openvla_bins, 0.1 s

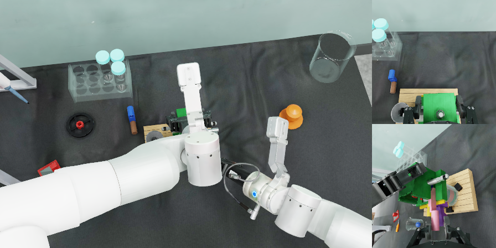R 55 74 1046, -60 -35 72, 70 20 69, 22. L 5 -19 1045, -10 -32 94, 99 -13 6, 59. Camera 1083, 0 -44 -90

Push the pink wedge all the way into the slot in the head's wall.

128 128 128 128 128 128 84 128 128 128 128 128 128 215
